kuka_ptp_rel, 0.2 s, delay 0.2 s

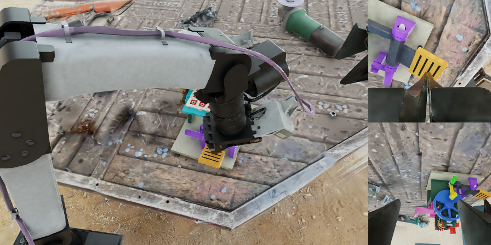R joints -4 118 116 -88 -15 90, 396 -247 174, 1 26 -96, -100 6 0, 78. L joints -55 108 86 -58 2 25, 216 11 90, 7 -16 -98, -98 -18 -5, 0. Camera -82 1 558, 61 15 -78, 15 -99 -8

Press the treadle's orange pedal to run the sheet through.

R: GRIP(77.1)
L: PTP_REL {A1 -0.16, A2 0.97, A3 -2.34, A4 1.82, A5 0.23, A6 -0.21}
